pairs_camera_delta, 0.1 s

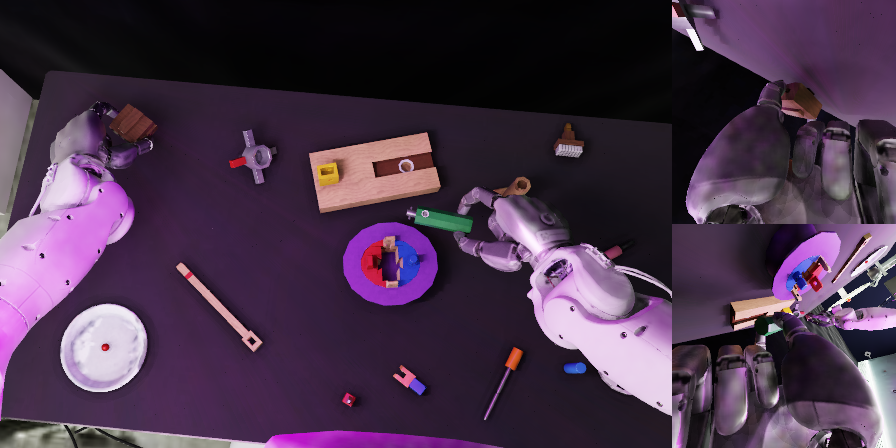R 189 1 870, -57 4 82, -25 94 -21, 23, tips -45 -80 198, -43 -113 198, -24 -78 97, -4 -79 90, 16 -86 80. L -341 -151 965, 29 -18 94, -81 -58 14, 59, tips -50 67 197, -51 140 198, -24 82 99, -5 83 92, 16 87 82. Camera 953, 0 -26 -97

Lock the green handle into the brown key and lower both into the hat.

R: position x=-6 y=+5 z=-41 rotation rx=+0.8 ry=+2.6 rz=+1.9 grip=-23 index index_x=+0 index_y=+0 index_z=+0 | L: position x=+0 y=+0 z=+0 rotation rx=-0.1 ry=+0.0 rz=+0.0 grip=-44
